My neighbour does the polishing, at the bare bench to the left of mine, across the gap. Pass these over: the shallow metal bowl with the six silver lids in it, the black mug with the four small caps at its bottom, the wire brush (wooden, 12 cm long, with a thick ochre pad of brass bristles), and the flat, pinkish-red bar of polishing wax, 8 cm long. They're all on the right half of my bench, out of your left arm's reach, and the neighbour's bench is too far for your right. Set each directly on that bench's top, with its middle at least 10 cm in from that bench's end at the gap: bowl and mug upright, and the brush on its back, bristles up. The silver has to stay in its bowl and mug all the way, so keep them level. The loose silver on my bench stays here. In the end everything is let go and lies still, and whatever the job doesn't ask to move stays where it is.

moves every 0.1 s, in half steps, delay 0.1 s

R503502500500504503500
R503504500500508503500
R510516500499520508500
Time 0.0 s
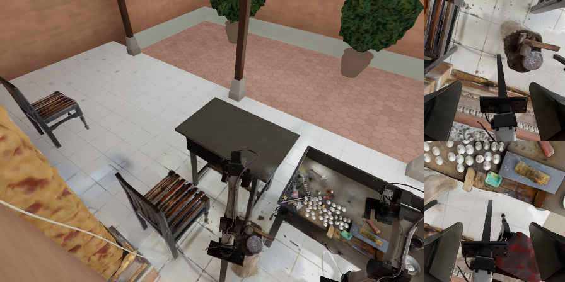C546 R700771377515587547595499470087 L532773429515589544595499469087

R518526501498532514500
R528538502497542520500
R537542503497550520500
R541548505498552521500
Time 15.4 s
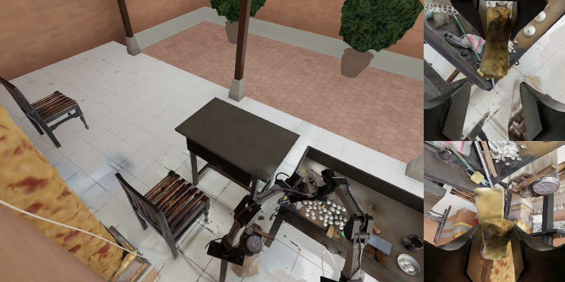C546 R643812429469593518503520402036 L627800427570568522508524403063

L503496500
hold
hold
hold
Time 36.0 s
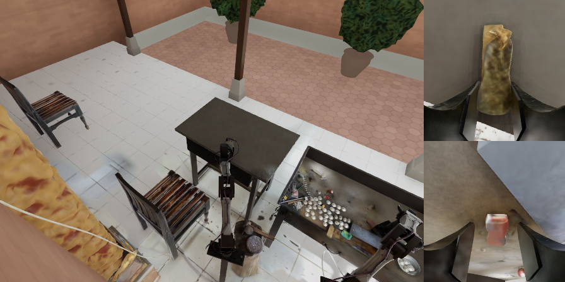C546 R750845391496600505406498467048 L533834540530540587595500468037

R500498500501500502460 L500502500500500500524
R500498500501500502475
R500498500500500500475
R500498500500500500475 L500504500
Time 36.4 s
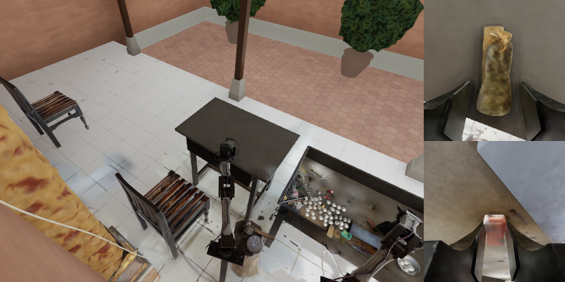C546 R750845391496600505406498467026 L533833540530540587595500468061

L500504500
L500502500
L500500500
R500496500 L499498496
R500492500 L497494492
R497474502502496499490 L494482482
R494456505502492499490 L492462471498500501500
R479434518505484496490 L494444455496504501500
R468414531509476491490 L495426446495508504500
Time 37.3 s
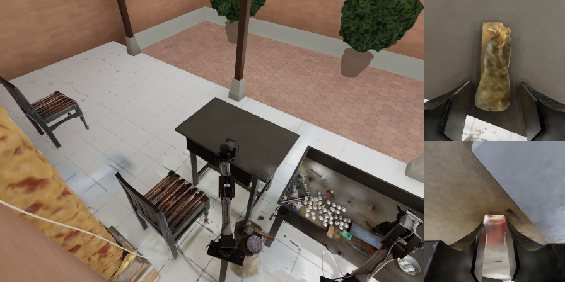C546 R749844391495600504406497465026 L533834538530540587595500468061

R453412544513472488490 L509410441501516504500
R445418550513470488490 L521396437505524506500
R458442538511478492490 L525404449508524507500
R453462534509480496490 L539408449509528509500
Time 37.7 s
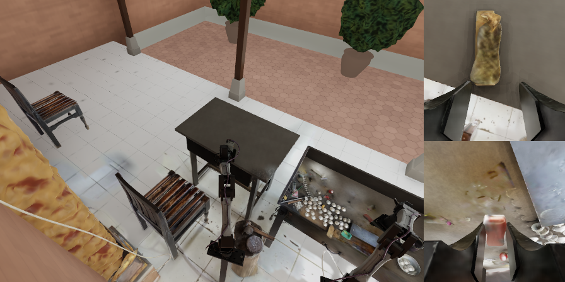C546 R742832398500600508412504452026 L533829530532543584594500465061

R447470536508480497490 L551420438509532509500
R454476531508482497490 L546436441505530506500
R448472538509482496490 L562430440508532507500
R448472538511482495490 L573422437510534507500
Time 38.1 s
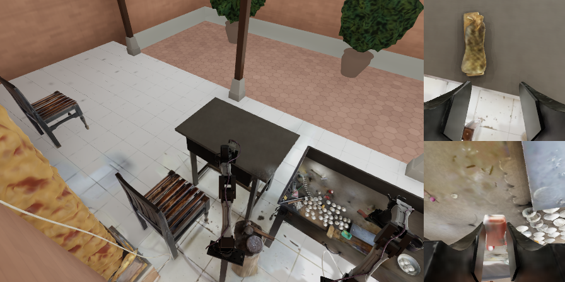C546 R733828403501599510419507442026 L537822523539543581590503456061

R456474537511484495490 L575428433510534507500
R455474543514482495490 L579422432512536506495
R457476546515482494490 L579424432513536508495
R455476547515482494490 L581428428513536508500
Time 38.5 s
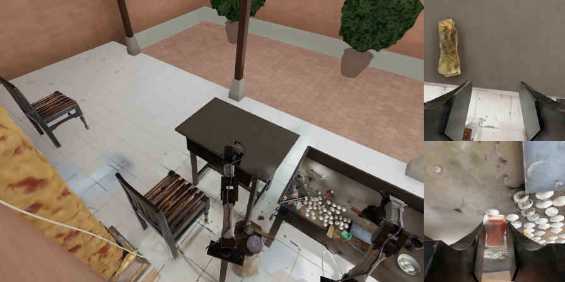C546 R725826407500599512424508435026 L546819515546543577584505446058

R455476550515482494490 L584432426513536508500
R455476553517482493490 L586436425512536506500
R456476555517482493490 L583438424512536506500
R474476542517488493490 L560444444511528505500
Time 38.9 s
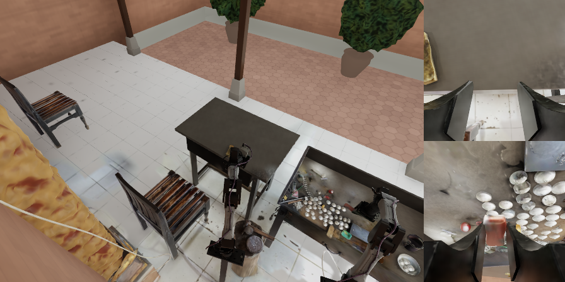C546 R716825413500599514431510428026 L557814506555543571576509436057

R474476542517488493490 L562448442511528505500
R471476546518486494490 L566450437511530505500
R461476551518484494490 L576452424511532505500
R469478545516486495490 L564450438511528505500
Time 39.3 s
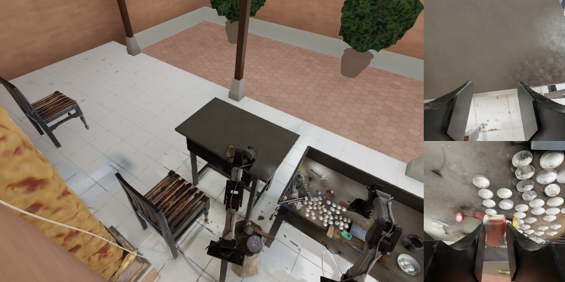C546 R710824417501599517437513423026 L566812499561543567569512429057

R469476550518486494490 L564450438512528503500
R469474552518486494490 L564450438512530503500
R464472559520484493490 L574456426512532503500
R473472554520488493490 L562454440511528502500
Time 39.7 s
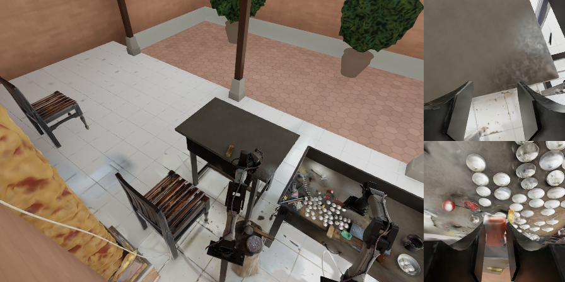C546 R703823420500598518443515419026 L575810492567542561562515423057

R474470559522488493490 L564454438511528502500
R473472562522486493490 L564452438514528502500
R465470568522484493490 L574456428514532502500
R475472561521486495490 L560456439511528502500
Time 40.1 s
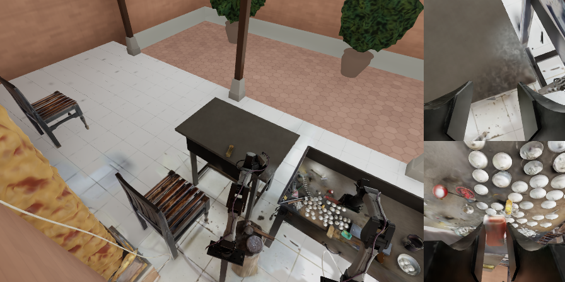C546 R696822424499598521450518415026 L585809485572542555553517417057

R473478562519486496490 L562454442513528501500
R470486561518486497490 L561456441513528501500
R461490568519484496490 L574456431514530502500
R469500560516486498490 L560456439513528501500
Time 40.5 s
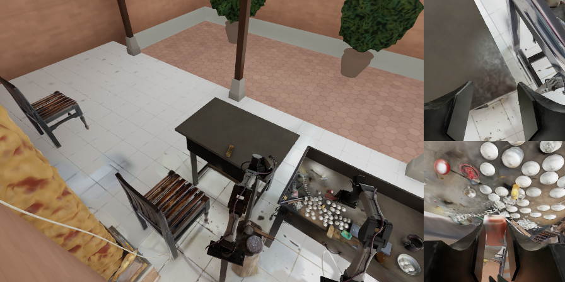C546 R691818429500596526457524413026 L595808479577542549545520413057

R468508561513486498490 L560460439513528501500
R470508564513486498490 L558462440513528501500
R460504571516482498490 L570462434513530501500
R468504561514486499490 L559464442512526499500
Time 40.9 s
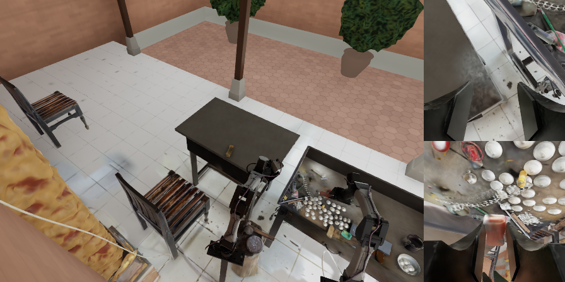C546 R683817434498595530465527410026 L606807471581541541534524409057

R467504559514486499490 L560464444512528499500
R466504562516484498490 L561464448514528499500
R458504568516482498490 L575466443514530499500
R467506559514486499490 L565466453513528498500
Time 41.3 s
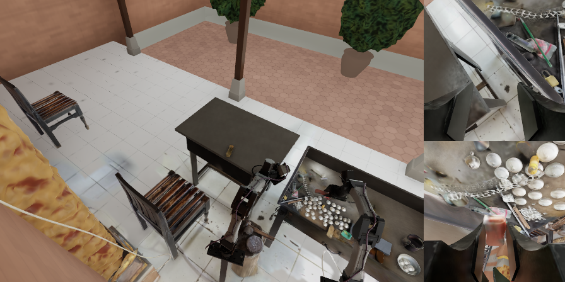C546 R678817438497595532472530409026 L614807465584541535526526407057

R468506558514486499490 L568472458513528498500
R471508556514486499490 L570486461512528499500
R468506561517484500490 L581496455512532499500
R475508553514486499490 L568500458508528501500
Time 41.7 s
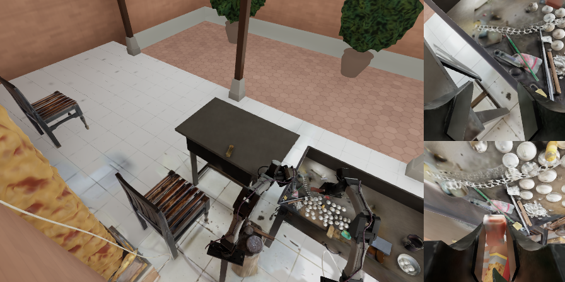C546 R672816442495594534479533408026 L624804460588539528517530406057

R481508549513490501490 L569502459510528500500
R489506545513492501490 L568498468512528499500
R492506543513494501490 L574500468512530499500
R492508540511494502490 L564502468509528499500
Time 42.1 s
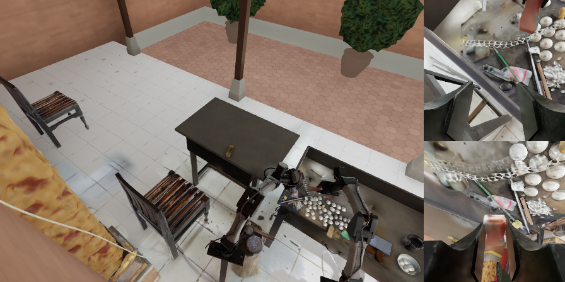C546 R669816444494593536483535408026 L634806455590538521507533406057

R493510538511496502490 L553506471507526500500
R494510539511496502490 L543504478507522500500
R496510535510498503490 L539504482507522500500
R496510535510498503490 L535506480504520499500
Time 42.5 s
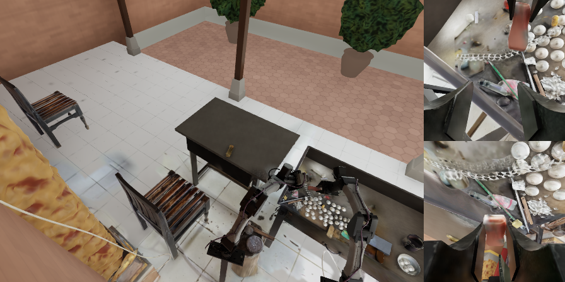C546 R669816445494593536485535408026 L641808453591537515500536407057

R496510535510498503490 L531506478503520500500
R496508532508498501490 L529504479503518500500
R498502524507498500490 L526500478503518500500
R499494516507500500490 L523504478503518500500
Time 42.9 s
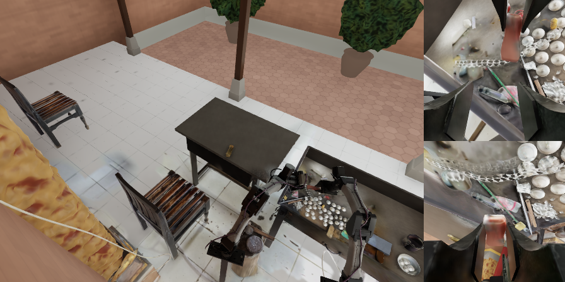C546 R669818448492592538485537408026 L645810453592537512497538407057

R500494507 L523506478503518500500
R501496502 L520508480501516502500
R500498497 L517506480501516502500
R501498494 L515500479501514502500
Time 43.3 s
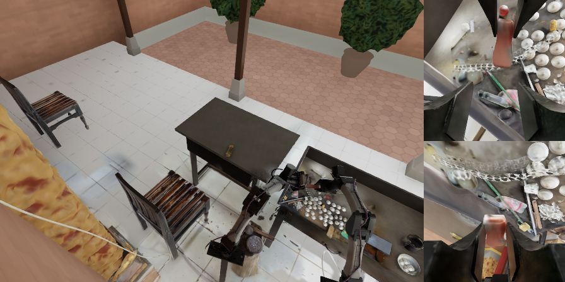C546 R668818450492591541485540409026 L647811453593536510495539408057

R500500493 L512500479501512502500
R500500493 L509500479500512503500
R500500493 L509502479500512503500
R501500494 L507502482500510503500
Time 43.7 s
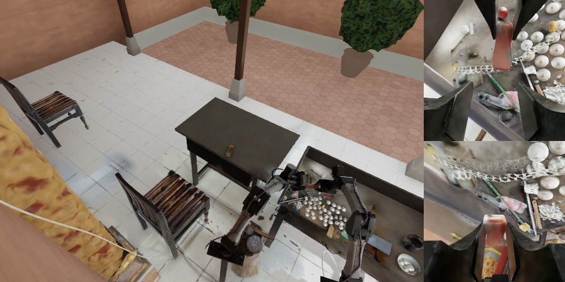C546 R668818450492591541485539409026 L648810452593536508492540409057

R502496496 L503506488500508503500
R500494497 L500508493
R500494497 L498506497
R500494497
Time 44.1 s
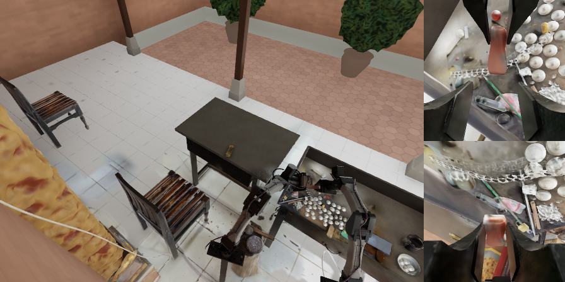C546 R668819449492591540485539409026 L649811451593537505489539409057

R502490499 L500498503
R501490502
R501488502
R500488500
R501490502
R501490502
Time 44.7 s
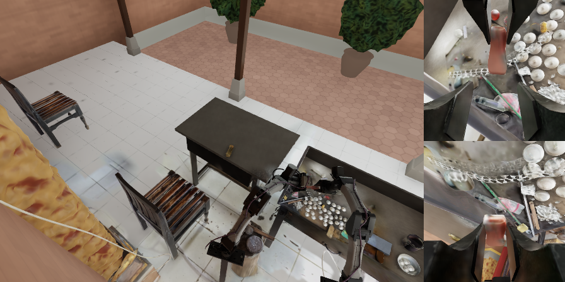C546 R668819449492591540485538409026 L649811450593537504488539409057

R500494500
hold
hold
hold
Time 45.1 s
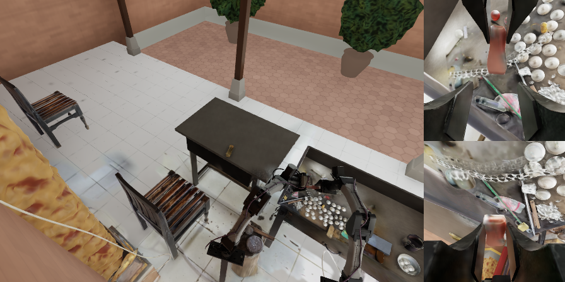C546 R668818449492591540485539409026 L649811450593537504488539409057

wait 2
L507498500500500497500
L517498500502502493500
L528504497502502493500
L536506496504504492500
L537500493504504492500
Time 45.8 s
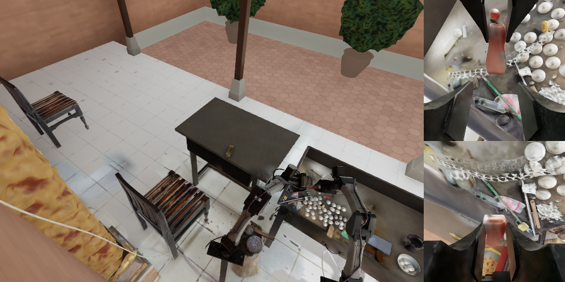C546 R668818449492591540485539409026 L650813451593537504488539409057

L535494494504504492500
L530488498504502492500
L528486502504502492500
L527490500504502492500
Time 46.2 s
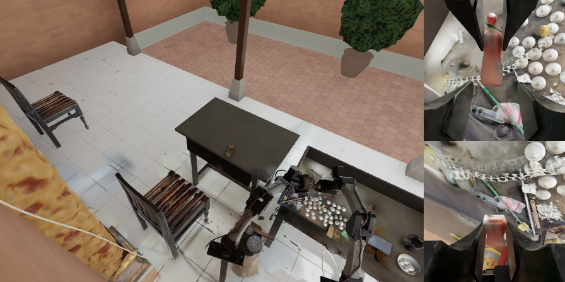C546 R668818449492591540485539409026 L654815450593537502486540409057

L526494498502502493500
L526496496502502493500
L522492496502502493500
L518488497502502493500
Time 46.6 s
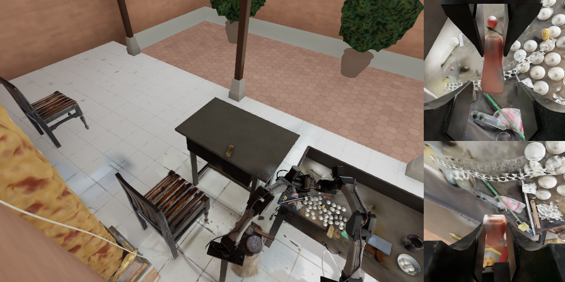C546 R668818449492591540485539409026 L657816450593536501486540410057

L513486498502500493500
L512484499502500493500
L510486497502500493500
L510486497502500493500
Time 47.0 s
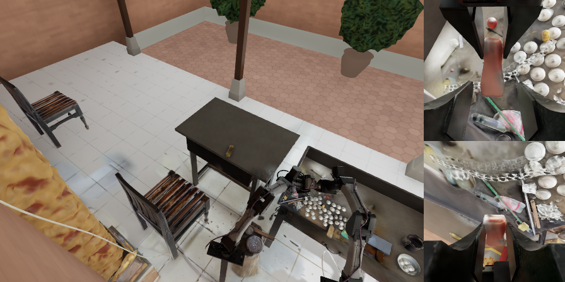C546 R668818449492591540485539409026 L657815450593535501486541410057

L509490499
L506494498
hold
hold
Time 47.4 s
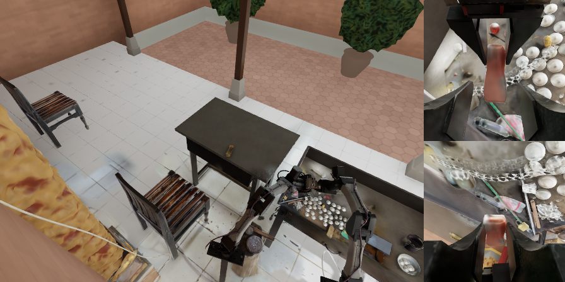C546 R668818449492591540485539409026 L659814450594533502487543411057

L499504498
L497504500
L497506500
L497506500
L496506498
L496506498
L497506500
L499504498
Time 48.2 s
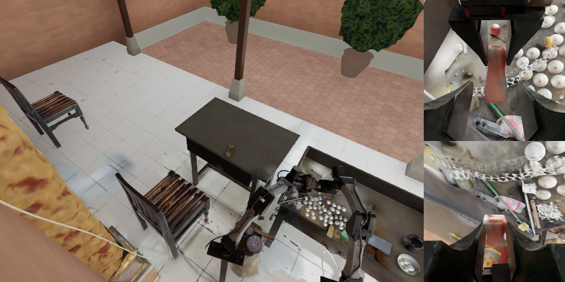C546 R668818449492591540485539409026 L659814450595533502487542410057

hold
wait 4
L499502498498500501460
L497502500498500501460
L499502498498500501460
